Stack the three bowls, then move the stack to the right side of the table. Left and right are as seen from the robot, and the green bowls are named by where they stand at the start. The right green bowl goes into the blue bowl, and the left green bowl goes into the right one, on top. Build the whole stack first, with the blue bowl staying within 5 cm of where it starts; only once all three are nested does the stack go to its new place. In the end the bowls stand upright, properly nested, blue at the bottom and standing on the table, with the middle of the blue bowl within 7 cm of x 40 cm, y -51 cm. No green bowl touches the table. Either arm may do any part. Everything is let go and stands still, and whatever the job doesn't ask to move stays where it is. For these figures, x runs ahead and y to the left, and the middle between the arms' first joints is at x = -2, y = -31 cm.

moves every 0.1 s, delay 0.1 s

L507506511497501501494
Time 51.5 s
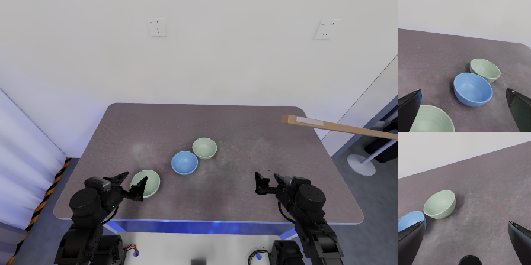C549 R565647330472534590592537515089 L447648327541526587590472466089

L515512522493502503494
L519514530492501504487
L518513532492500504489
L518512532493501503494
L513507522496501502500
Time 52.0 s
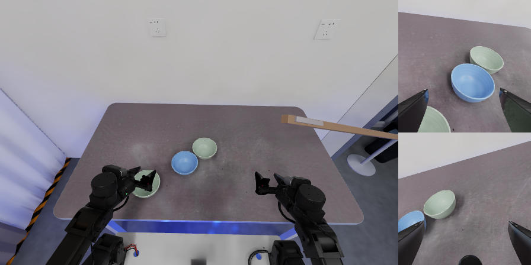C549 R565647330472534590592537515089 L454655337542539582590473467074

L514507522495501502490
L518510526494501502490
L520515530492502503494
L514510521495501502500
L515508522495501502490
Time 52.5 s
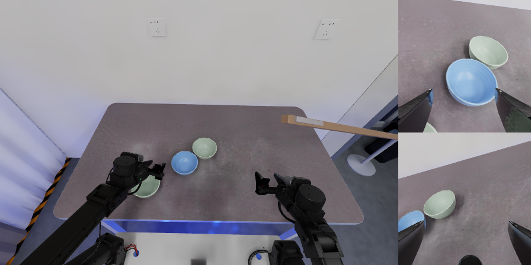C549 R565647330472534590592537515089 L462660348543550575590473467065

L518511526493502503490
L521516530491502504494
L515512521494502503500
L515513520494502502490
L517514524492502503490
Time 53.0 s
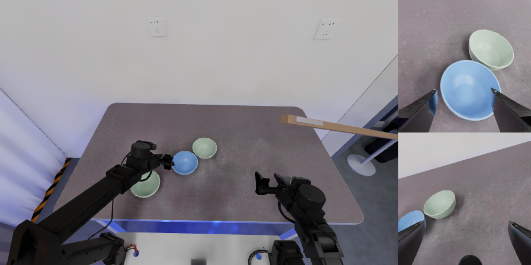C549 R565647330472534590592537515089 L469665359542559568591473467053

L521518528490502504494
L515514519493502503500
L515515518493502503500
L517516523491502503500
L521519527490503504500
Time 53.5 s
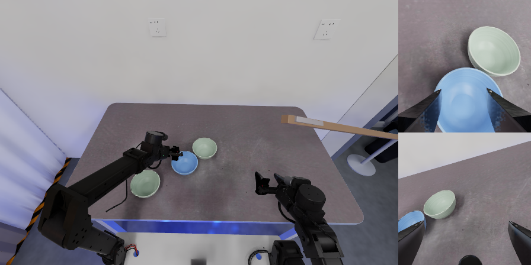C549 R565647330472534590592537515089 L477670371541569560591473468046

L514518517492502504500
L515517517492502504500
L518518522491503504500
L520520525490503504500
L514518516492503504500
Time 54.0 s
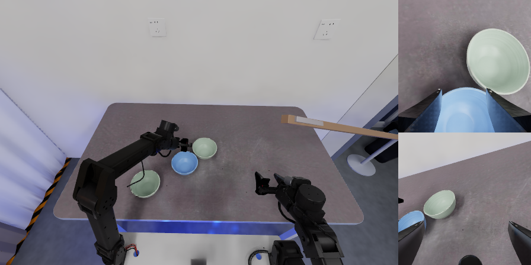C549 R565647330472534590592537515089 L485676384539577550592474469046

L512516512493503503500
L512515511493502503500
L512515511493502502500
L510515507494502502500
L508513505495502502500
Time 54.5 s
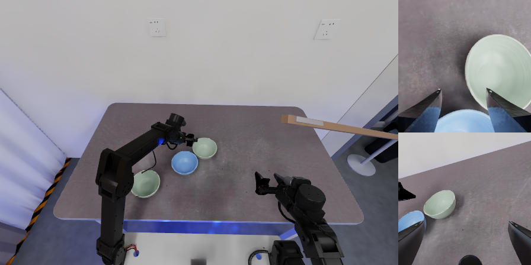C549 R565647330472534590592537515089 L490680391537583543592475470046

L507512504496502502500
L507511503496502502500
L507511503496502501500
L506511503496502501500
L506512502496502501500
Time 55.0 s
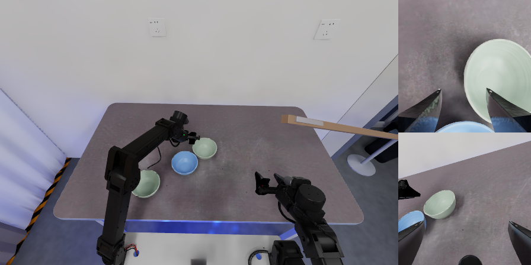C549 R565647330472534590592537515089 L492682395536585539592475470046

L505511501497501501500
L504509499497501501500
L503508498
L502508497
L502509497
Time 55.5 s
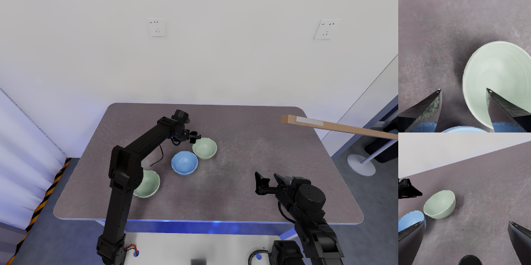C549 R565647330472534590592537515089 L493683396536586537592475470046

L502508498
L502506498
L502503499
hold
hold
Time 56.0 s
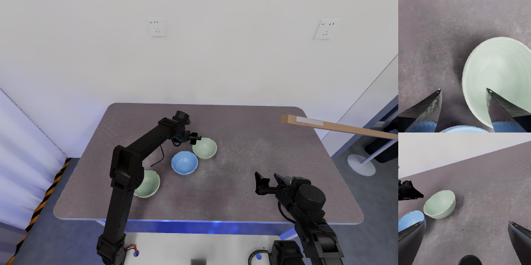C549 R565647330472534590592537515089 L493685395535586536592475469046

hold
hold
L503510502
L506517505
L507520506
L505511504
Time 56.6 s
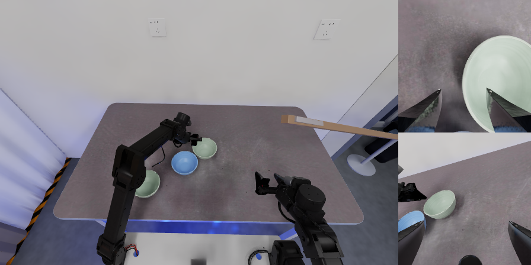C549 R565647330472534590592537515089 L495689396535587535592475469046

L504507504502500500488
L504507505501499500488
L504509505501499500493
L502509504
L502506504
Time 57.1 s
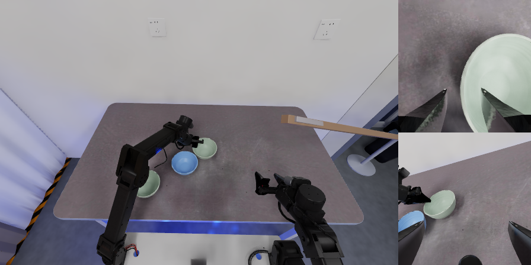C549 R565647330472534590592537515089 L497694397536587535592475468035

L502507504
L502507504
L502506503
L501502503501499500466
L501500503501499500466
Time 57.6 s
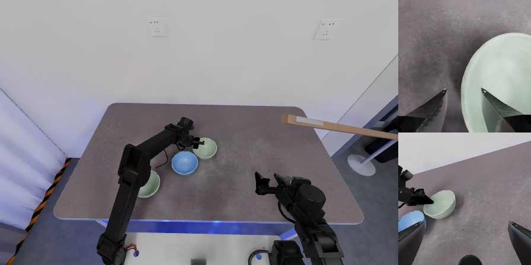C549 R565647330472534590592537515089 L498697397536587535591475468028

L500500502500499500480
L499500501500499500495
L499500501500499500495
L499500501500499500495
hold
hold
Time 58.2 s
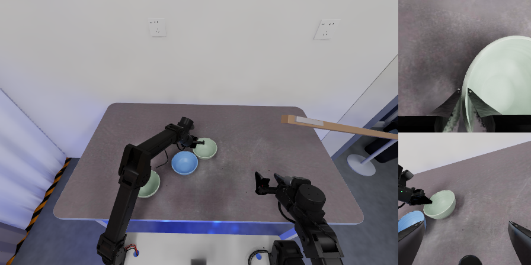C549 R565647330472534590592537515089 L498697398536587535592475469006

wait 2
L499487500
L498476499500501500495
L489464491501504500495
L480458484501506500495
L475463480501507499495
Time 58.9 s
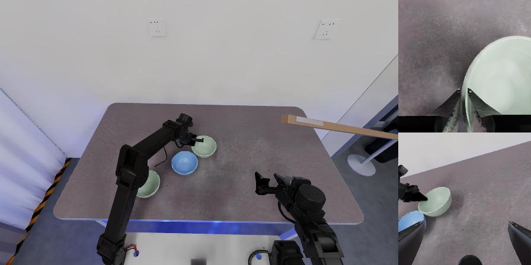C549 R565647330472534590592537515089 L495689396535587535591476468006

L476473478500508499495
L481483480499507499495
L480489478500507499495
L479492478501507499495
L479492481501506499495
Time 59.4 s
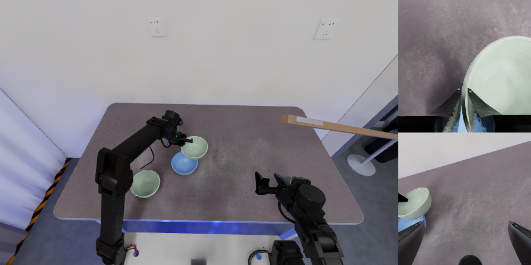C549 R565647330472534590592537515089 L483680386538587531589476461006

L489492490502505498495
L493496491501504498495
L493500490501504498495
L492500491501504498495
L494499493502504498495
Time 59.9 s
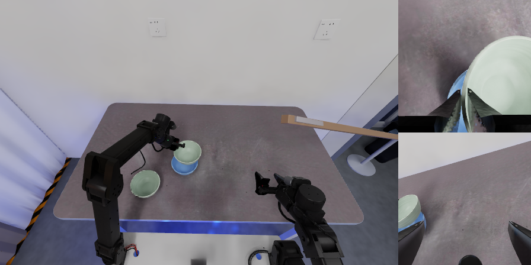C549 R565647330472534590592537515089 L476680380539587529587475457006

L497498495502504498495
L497497495501503498495
L497497496501503498495
L497497495501503498495
L497498495501503498495
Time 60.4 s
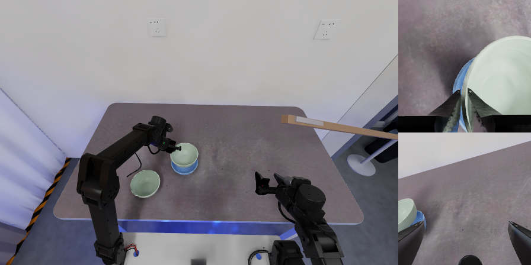C549 R565647330472534590592537515089 L473681378540587528585475454006

L499497497502502498495
L501496499
L503495500
L503495500
L503495500
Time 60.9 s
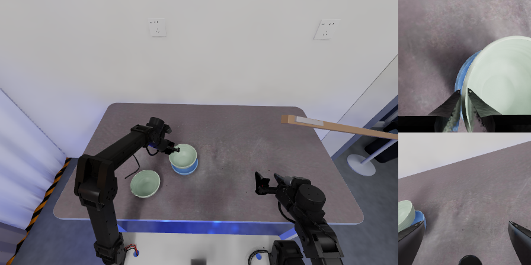C549 R565647330472534590592537515089 L472681377541587528585475453006

L502496500
L501498500
hold
hold
hold
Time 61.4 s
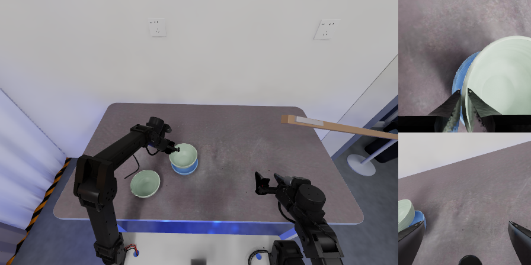C549 R565647330472534590592537515089 L472680377542586528584475452006

hold
L502509500499500502495
L503516501
L503519501499500503495
L501517501500500503495
L501514501
L500512501
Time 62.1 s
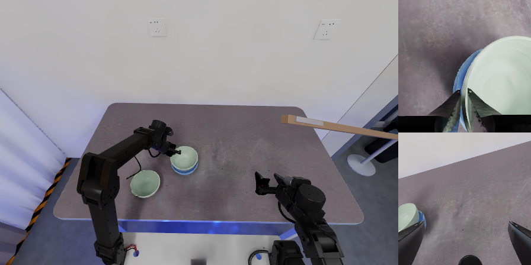C549 R565647330472534590592537515089 L473686377541587527584476452006

L500510501
L500509501
L500510500500499502495
L500509500
L500507500
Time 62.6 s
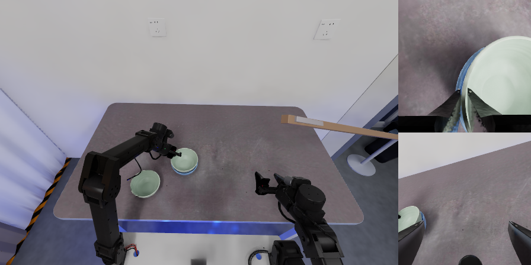C549 R565647330472534590592537515089 L473690377540587528584477452006

L499506500
L499505500500499502527
L499505500499499502527
L499505500499499502520
L499504499
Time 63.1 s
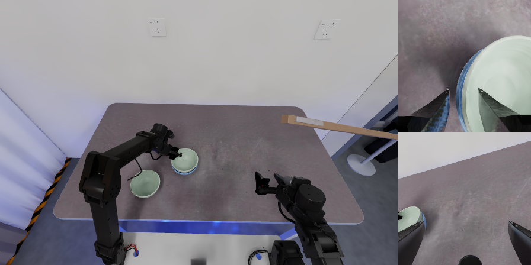C549 R565647330472534590592537515089 L474691377540587528584477451030

L499504498
L499503499
L499502500
hold
hold
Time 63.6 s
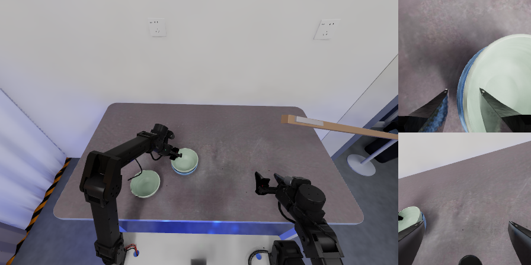C549 R565647330472534590592537515089 L473692377539588528585478452031

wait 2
L496486497
L491473494
L477464485501500499507
L465464477500499499507
L463480473499499499508
L467494475
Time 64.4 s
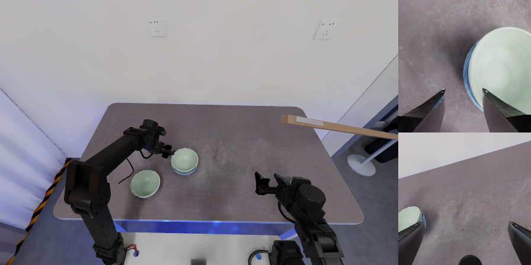C549 R565647330472534590592537515089 L464679371538588530586478454038

L470502476
L480500484500501498500
L480499485
L476500482501501498500
L470500479
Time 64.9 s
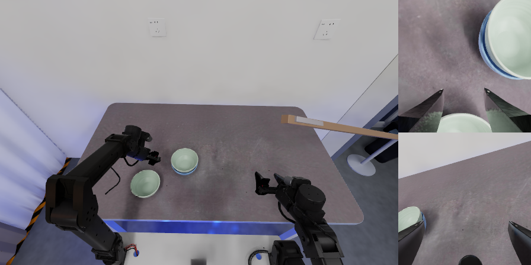C549 R565647330472534590592537515089 L451679361538588529587476456041

L479499485501500499500
L481500484
L476501481501501498500
L471502479
L479501485501501498500
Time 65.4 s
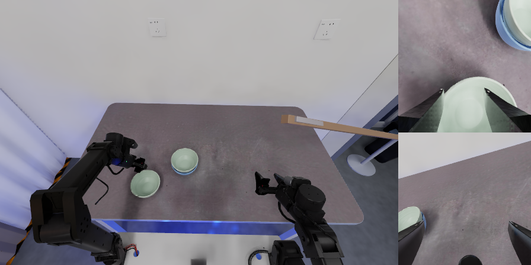C549 R565647330472534590592537515089 L437680353538588530588476458041

L486502487501501498500
L488503488
L488504489
L490502492
L493502493
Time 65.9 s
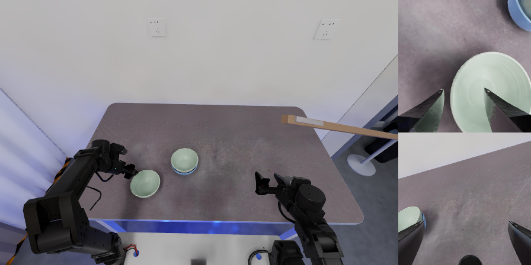C549 R565647330472534590592537515089 L429682347538587530588476459041

L495501494
L496500494
L496500495501501498500
L496500495
L497501495
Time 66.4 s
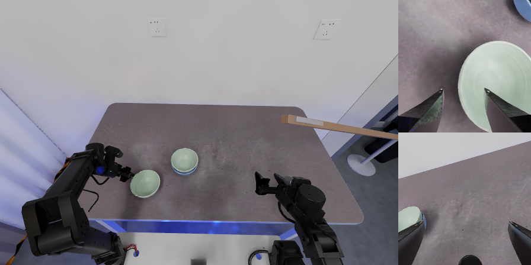C549 R565647330472534590592537515089 L426684345538587530588476459042

L499500497
L501499498
L502498499
L502498499
L502498499
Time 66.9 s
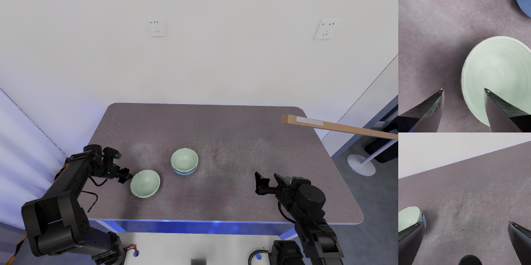C549 R565647330472534590592537515089 L424684344539587530588476459042

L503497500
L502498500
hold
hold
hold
